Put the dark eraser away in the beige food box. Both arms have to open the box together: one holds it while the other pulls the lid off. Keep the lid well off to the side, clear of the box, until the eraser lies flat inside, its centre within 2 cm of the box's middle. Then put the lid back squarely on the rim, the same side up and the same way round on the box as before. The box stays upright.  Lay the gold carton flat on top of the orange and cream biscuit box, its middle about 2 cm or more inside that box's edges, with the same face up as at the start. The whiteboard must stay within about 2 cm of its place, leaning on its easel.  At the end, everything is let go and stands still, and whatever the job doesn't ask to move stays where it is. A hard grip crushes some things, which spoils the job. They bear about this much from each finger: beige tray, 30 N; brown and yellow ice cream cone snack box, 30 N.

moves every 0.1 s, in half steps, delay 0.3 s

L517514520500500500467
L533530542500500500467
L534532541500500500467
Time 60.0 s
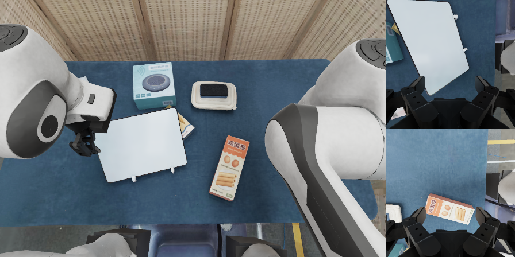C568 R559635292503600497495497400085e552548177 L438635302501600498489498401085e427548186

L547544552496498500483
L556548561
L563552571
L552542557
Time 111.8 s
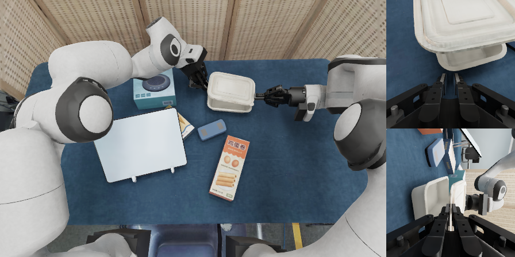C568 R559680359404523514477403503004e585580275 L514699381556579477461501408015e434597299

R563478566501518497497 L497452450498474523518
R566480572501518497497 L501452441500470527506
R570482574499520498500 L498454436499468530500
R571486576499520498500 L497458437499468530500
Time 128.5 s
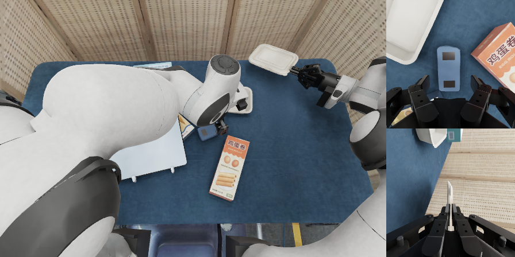C568 R598676388420518558484402508004e597589274 L519685332501600500537499407070e455555260

hold
hold
hold
hold
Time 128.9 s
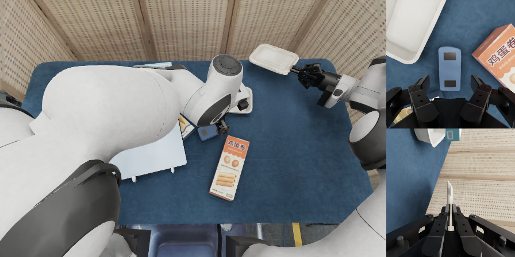C568 R598676389420518558485402509004e597590274 L519684332500600501537501407070e456555259

hold
hold
hold
hold
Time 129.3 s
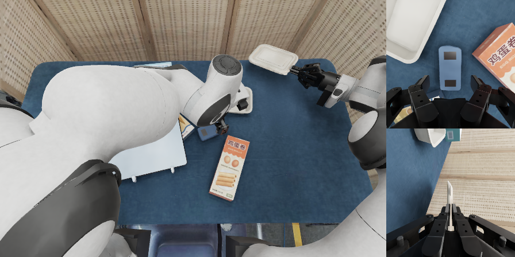C568 R598676389420518558485402510004e597590274 L519684332500600501537501407070e456555259

hold
L502528499
L502550499
L503564501
L507572505499498498500
L511568508
L510560511
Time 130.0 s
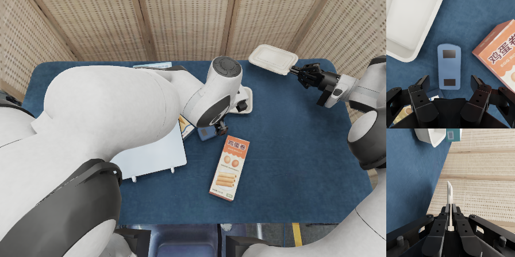C568 R598676389420518557485402510004e597590274 L518685331499600500537501407070e456555260

L514548513
L514538515
L514530515
L514528518
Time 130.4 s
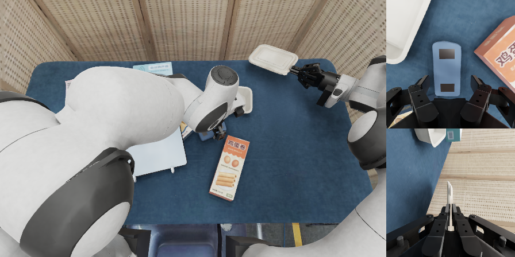C568 R598676389420518557485402510004e597590274 L518694330498600499538499407070e458558263

L514528518
L514530518
L514530518
L515526517
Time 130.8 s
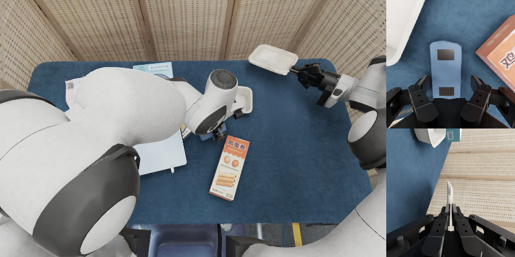C568 R598676389420518557485402510004e597590274 L518698330498600499538499407070e459560265

L515522517
L516516519
L516514519
L515512520503500496460
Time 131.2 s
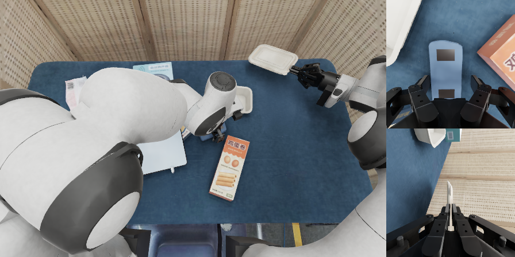C568 R598676389420518557485402510004e597590274 L517700330498600499538499407070e460561266

L514514518503500496460
L512514514501500497460
L509512509502500499460
L505512506500500500460
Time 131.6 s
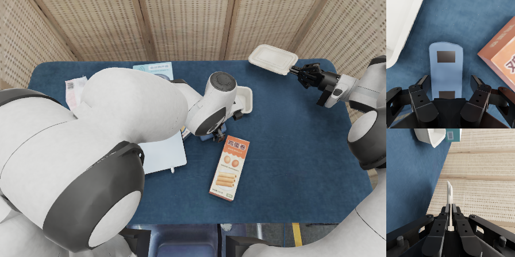C568 R598676389420518557485402510004e597590274 L518700330499600499538500407070e460561266

L504512503500500500460
L502512499500500500460
L500512500
L500512500
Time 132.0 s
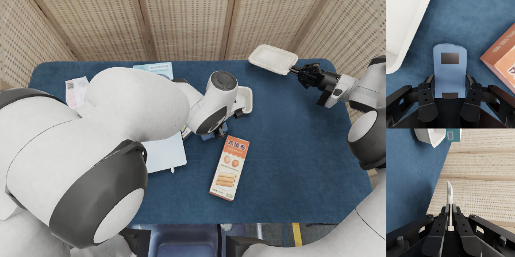C568 R598676389420518557485402510004e597590274 L519700332499600500538500407049e460562267

L500512500
L500512500
L500512500
L500512500
L500512500
L500512500
L500512500
L500512500
L500512500
L500512500
L500512500
L500512500
L500512500
L500512500
L500512500
L500500500
L500488500
L500464500
L499438498
L498412496
L495388489
L500380500496508502490
L507380510496514500490
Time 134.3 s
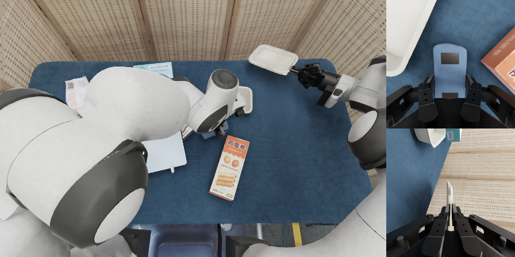C568 R598676389420518557485402510004e597590274 L520699333500600501538501407049e460562266

L522410529495526498490
L533442546495534498490
L527468540493528499490
L534488548493530499490
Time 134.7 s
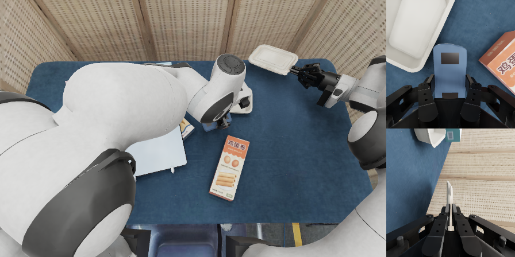C568 R598676389420518557485402510004e597590274 L521687336499600502536503407049e458558263

L539496559493534499490
L532494549493530499490
L533490555495530498490
L533486555496530500490
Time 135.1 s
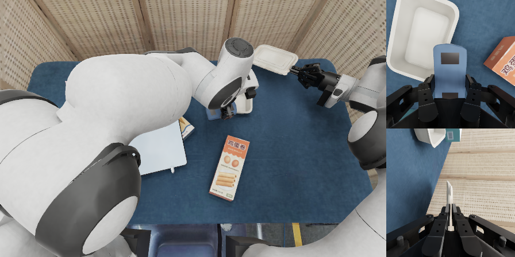C568 R598676389420518557485402510004e597590274 L526681344499600503523503403049e459560265

L531482552496530500490
L523480536496522500490
L520478530495520498490
L515478526495520498490
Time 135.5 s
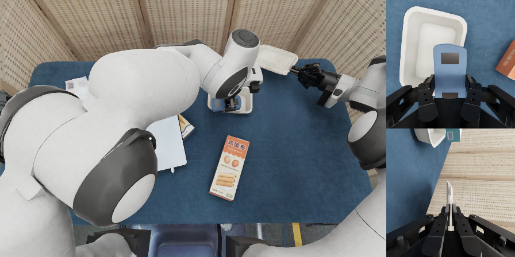C568 R598676389420518557485402510004e597590274 L532683354499600503507503400049e463567272

L514476522495518498490
L511474521496516500490
L511476517496514500490
L509476513496514500490
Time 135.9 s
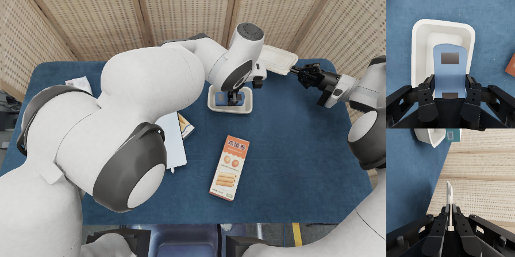C568 R598676389420518557485402510004e597590274 L535684359500600503499503400049e465573276

L508476512495514498490
L508474512495514498490
L506474508495512498490
L505472504495510498490
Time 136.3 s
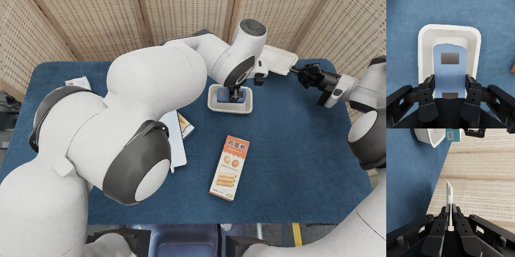C568 R598676389420518557485402510004e597590274 L537684363499600503494503400049e466576278

L500472500496508500490
L498472496496506500490
L496472493495506498490
L498472492495506498490
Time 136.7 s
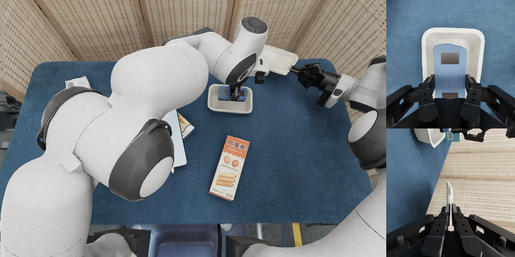C568 R598676389420518557485402510004e597590274 L538684365500600503491503400049e467578279

L497472490495506498490
L496474493496504500490
L495478494
L495484494
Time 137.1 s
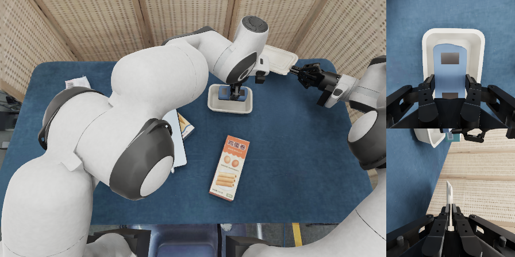C568 R598676389420518557485402510004e597590274 L538684365500600502490502401049e467579279

L495490494
L496496493
L497502495
L497504495
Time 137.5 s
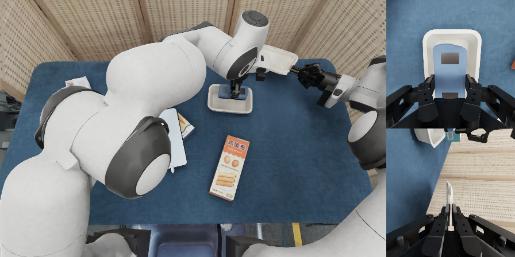C568 R598676389420518557485402510004e597590274 L538681365500600500488500401049e466578280

L497504495
L498502496
hold
hold
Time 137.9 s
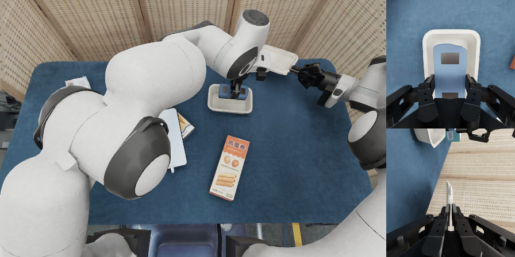C568 R598676389420518557485402510004e597590274 L538681365500600500488500401049e466578279

hold
hold
hold
hold
